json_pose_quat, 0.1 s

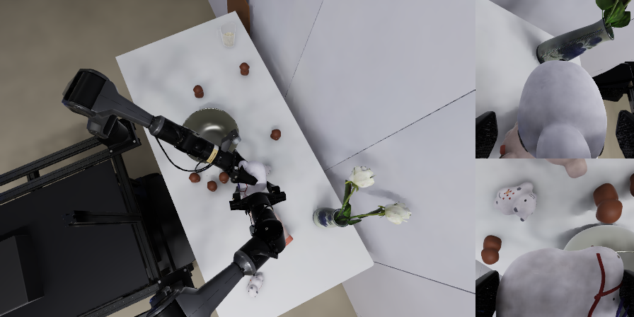R 360 -102 183, 12 60 -79, -97 24 4, 88. L 369 -55 202, 60 -67 -44, -12 -62 77, 88. Camera 279 -163 953, 10 21 -97, 91 -41 0
{"right": {"position": [0.360, -0.102, 0.183], "rotation": [0.243, -0.576, 0.750, 0.214], "gripper": 0.088}, "left": {"position": [0.369, -0.055, 0.202], "rotation": [0.426, 0.845, 0.087, 0.311], "gripper": 0.088}}

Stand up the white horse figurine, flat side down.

{"right": {"gripper": 0.048}, "left": {"position": [0.374, -0.062, 0.202], "rotation": [0.433, 0.839, 0.086, 0.317]}}
